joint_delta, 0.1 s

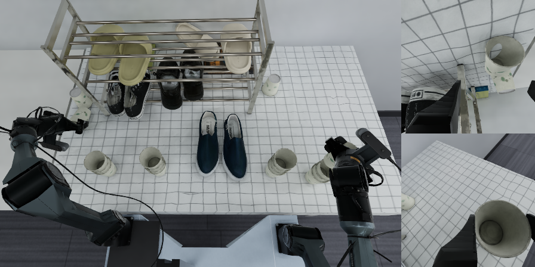R joints -5 54 -48 -36 55 63, 231 -417 246, 53 -51 -68, -76 -64 -11, 72. L joints 42 103 -71 -39 43 -101, 372 519 116, 58 -4 -82, 20 98 9, 98. Camera 1 -4 869, 41 3 -91, 4 -100 -2

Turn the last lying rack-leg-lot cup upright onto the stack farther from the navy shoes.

R517477516477509482498 L506525484521490478501
